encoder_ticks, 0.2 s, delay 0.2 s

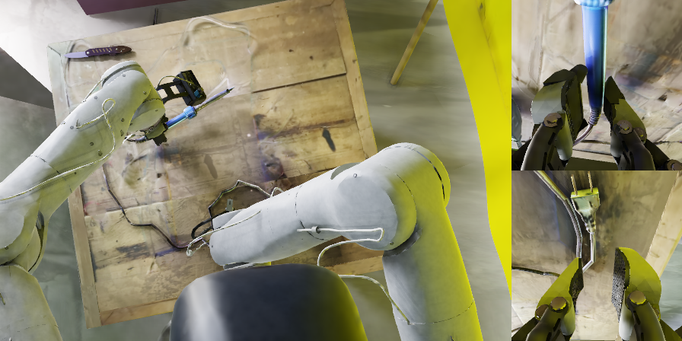R joints 29 -104 -50 -107 -165 -3 -34, 226 17 52, -2 0 -100, -98 -20 1, 24. L joints 9 -65 7 -61 17 -23 -65, 487 183 32, 0 0 -100, -89 -45 0, 13. Camera 190 -3 1235, 16 -1 -99, -6 -100 0
2383,866,1478,828,172,2015,1656,24,2156,1308,2133,1349,2240,1784,1309,13

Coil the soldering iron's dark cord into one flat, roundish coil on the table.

2505,929,1445,717,176,2044,1710,25,2156,1308,2133,1349,2240,1784,1309,0
